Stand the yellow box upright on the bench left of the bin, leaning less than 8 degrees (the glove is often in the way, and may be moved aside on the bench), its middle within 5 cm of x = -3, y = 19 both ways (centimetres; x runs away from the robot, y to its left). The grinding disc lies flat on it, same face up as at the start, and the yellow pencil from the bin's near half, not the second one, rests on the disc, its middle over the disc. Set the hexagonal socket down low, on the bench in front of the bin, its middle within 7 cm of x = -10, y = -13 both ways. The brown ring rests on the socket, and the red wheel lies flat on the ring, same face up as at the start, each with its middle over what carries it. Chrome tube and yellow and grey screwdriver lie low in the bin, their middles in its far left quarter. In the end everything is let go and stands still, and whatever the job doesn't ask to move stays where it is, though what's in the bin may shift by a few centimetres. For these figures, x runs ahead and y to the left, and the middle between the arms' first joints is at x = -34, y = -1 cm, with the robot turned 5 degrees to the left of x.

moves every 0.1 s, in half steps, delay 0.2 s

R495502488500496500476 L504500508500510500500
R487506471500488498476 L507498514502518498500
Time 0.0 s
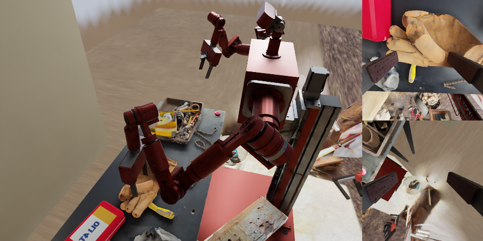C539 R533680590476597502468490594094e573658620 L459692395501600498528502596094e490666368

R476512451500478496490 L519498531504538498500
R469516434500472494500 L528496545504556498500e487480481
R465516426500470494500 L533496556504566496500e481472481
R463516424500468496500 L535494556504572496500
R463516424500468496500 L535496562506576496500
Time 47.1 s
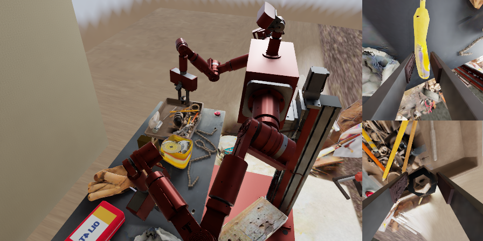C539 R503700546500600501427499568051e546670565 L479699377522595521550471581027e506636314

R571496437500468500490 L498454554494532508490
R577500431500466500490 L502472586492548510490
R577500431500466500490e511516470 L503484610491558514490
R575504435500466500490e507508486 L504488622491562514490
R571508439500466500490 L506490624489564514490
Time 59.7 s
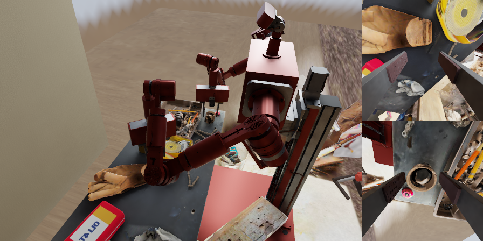C539 R538705517500600500400500506064e553678557 L473677417501600499595499532059e479646370

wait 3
R500486500
R500470500
R504466502500502502500
R508466506500504502500e474472507
R519480519500524500500e485484521
R528496533502542500500
R540506542500552500500
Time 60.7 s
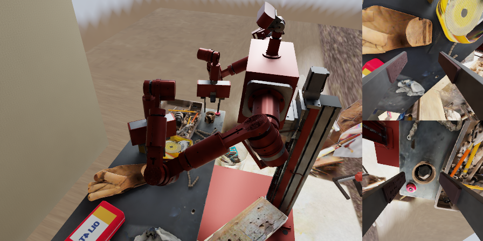C539 R540699518499600500401499512064e550675557 L473677417501600499595499532059e479646370

R546510548500558500500
R534514538500542500500
R519516523500524500500
R515534515500512500500e514506549
R515552515e519506567
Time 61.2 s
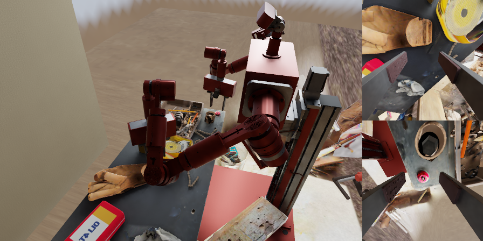C539 R549700528499600501415499552064e552676567 L473677417501600499595499532059e479646370

R509548514
R506538510
R504520504
R502506502e498496510
Re494494506
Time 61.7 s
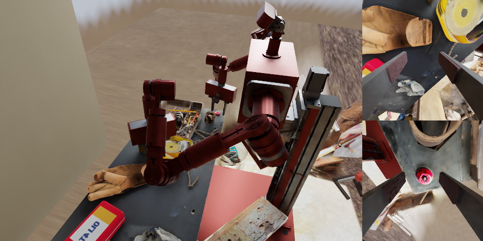C539 R551711530499600501417499555064e557679578 L473677417501600499595499532059e479646370

hold
hold
hold
R498506504500500500491
R496512508500500500491
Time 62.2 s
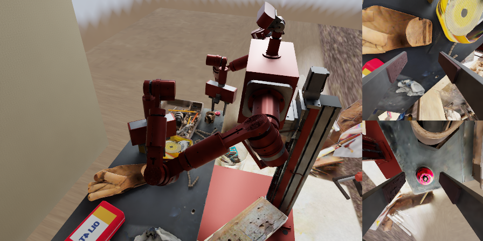C539 R551711530499600500417499555064e557679579 L473677417501600499595499532059e479646370

R496514506
R498514502
R500508500500500500460
R500502500500500500460e496492508
R500500500500500500460e494492506
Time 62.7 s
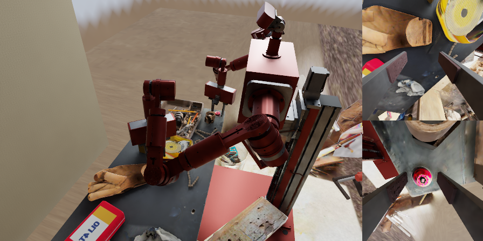C539 R550714531498600500416498555048e558679581 L473677417501600499595499532059e479646370

R500500500500500500461
R500500500500500500461
R500500500
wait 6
R500486500
R500472500
R498444498
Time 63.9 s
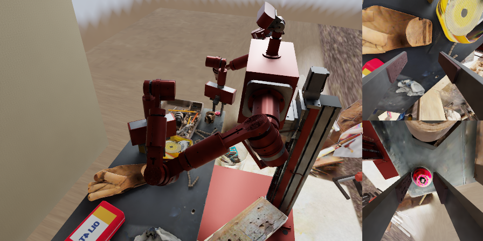C539 R551713531499600501416498555040e557678581 L473677417501600499595499532059e479646370

R498422498
R487436483e446452463
R473456469e451450474
R458476452
R449492438
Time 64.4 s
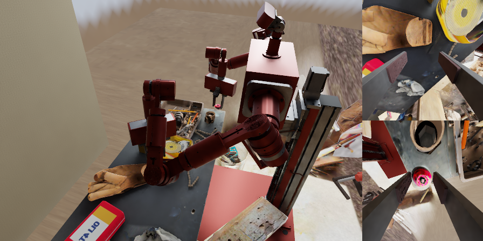C539 R549699529499600500417499555040e548671574 L473677417501600499595499532059e479646370

R458504448
R470512465
R483518481
R492520492
R498512498500500500517
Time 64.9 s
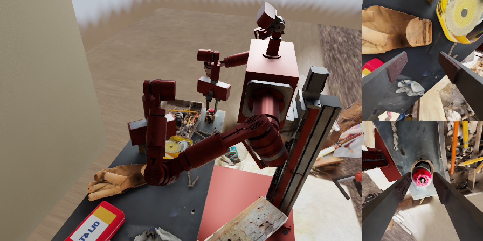C539 R539699518499600500417499555040e542665568 L473677417501600499595499532059e479646370

R500504500500500498517e504508492
R500500500500500498513e504506490
hold
hold
hold
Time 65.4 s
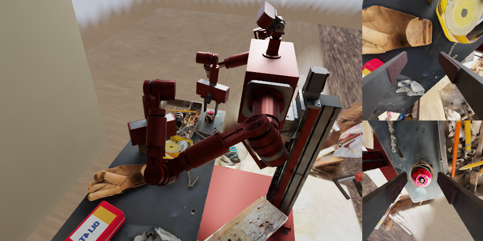C539 R538701517499600501417499555057e543666568 L473677417501600499595499532059e479646370

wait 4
R500486500
R500470500
R492470498496496504474
R484476497492494506474
R460490496477484511488
R438502493463472516500
